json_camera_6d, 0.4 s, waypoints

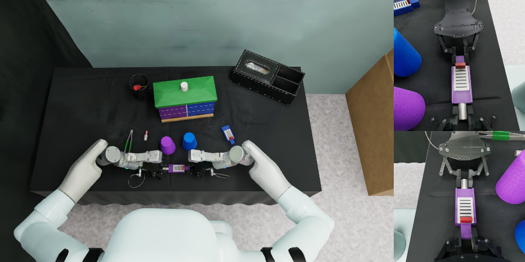R -30 155 1190, -76 25 60, -1 -93 38, 16. L -136 155 1190, 71 26 66, 0 93 -37, 14. Camera 1177, -1 -37 -93
{"right": {"position": [-0.030, 0.155, 1.190], "rotation": [-0.653, -0.277, -0.705, -0.012, -0.926, 0.376], "gripper": 0.016}, "left": {"position": [-0.136, 0.155, 1.190], "rotation": [0.708, -0.264, -0.656, 0.001, 0.928, -0.373], "gripper": 0.014}}

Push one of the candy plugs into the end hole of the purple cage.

{"right": {"position": [-0.030, 0.155, 1.190], "rotation": [-0.652, -0.277, -0.705, -0.012, -0.927, 0.375], "gripper": 0.000}, "left": {"position": [-0.133, 0.156, 1.189], "rotation": [0.703, -0.262, -0.661, -0.002, 0.929, -0.371], "gripper": 0.034}}
